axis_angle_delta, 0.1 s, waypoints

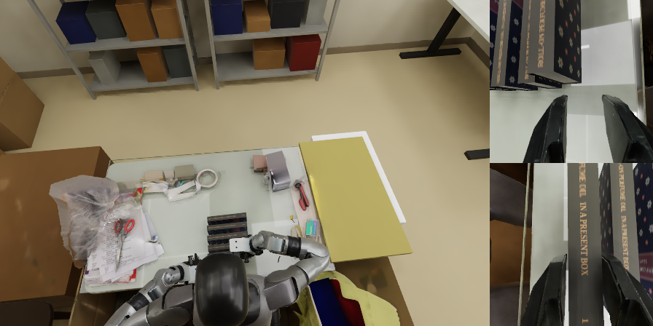R 171 -25 83, -1 58 -82, 100 2 0, 23. L 142 109 73, 29 -59 -75, -93 0 -36, 25. Camera -89 -46 1124, 54 -4 -84, -9 -100 -2

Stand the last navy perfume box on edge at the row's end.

right position: -0.2 -0.2 -0.2; rotation: -0.31 0.68 -0.66 0.8; gripper: 1.1
left position: -0.5 0.0 -0.1; rotation: -0.58 0.78 0.24 1.2; gripper: 2.5
